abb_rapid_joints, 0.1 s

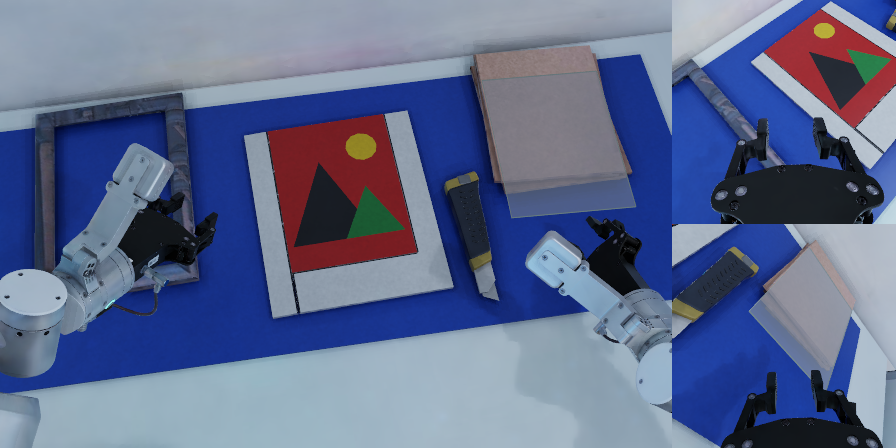R joints 6 43 -24 -111 -8 42 9, 520 -253 88, 86 7 -51, 45 -58 68, 31. L joints -26 41 22 -95 -31 42 -26, 566 201 138, 69 -49 -54, -60 -80 -2, 39. Camera 88 77 1013, 46 -4 -89, -8 -100 0
T_ROB_R: MoveAbsJ [5.9,43.2,-24.2,-110.9,-7.7,41.6,8.8], vmax, fine, tool0;
T_ROB_R: g_MoveTo 31.4;
T_ROB_L: MoveAbsJ [-26.4,41.5,21.8,-95.0,-31.3,42.4,-25.7], vmax, fine, tool0;
T_ROB_L: g_MoveTo 39.3;

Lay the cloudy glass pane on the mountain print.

T_ROB_R: MoveAbsJ [6.5,43.5,-25.1,-110.3,-8.6,42.3,9.0], vmax, fine, tool0;
T_ROB_R: g_MoveTo 31.0;
T_ROB_L: MoveAbsJ [-27.0,41.9,22.1,-94.2,-31.5,42.8,-26.9], vmax, fine, tool0;
T_ROB_L: g_MoveTo 39.4;
